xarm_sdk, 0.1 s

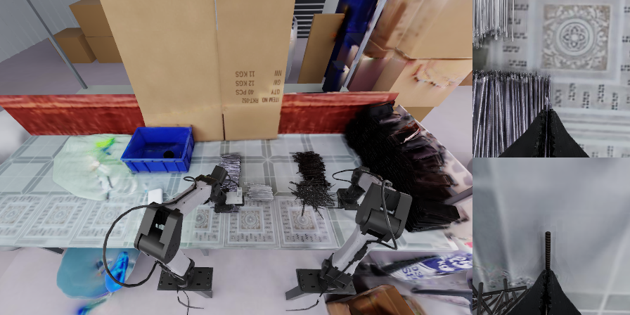R 303 -431 17, 0 0 -100, -100 -1 0, 2. L 271 103 71, 5 -40 -91, -100 -3 -4, 6. Camera -113 57 877, 65 2 -76, 2 -100 -2
right.set_servo_cartesian([302.8, -431.2, 17.0, -179.8, -0.2, -89.5])
right.set_gripper_position(22)
left.set_servo_cartesian([271.1, 103.2, 70.9, -177.3, -23.8, -89.6])
left.set_gripper_position(54)

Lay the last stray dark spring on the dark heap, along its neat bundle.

right.set_servo_cartesian([299.8, -426.2, 34.1, -181.2, 0.3, -89.5])
right.set_gripper_position(0)
left.set_servo_cartesian([298.6, 137.1, 100.5, -175.9, -21.9, -79.7])
left.set_gripper_position(0)
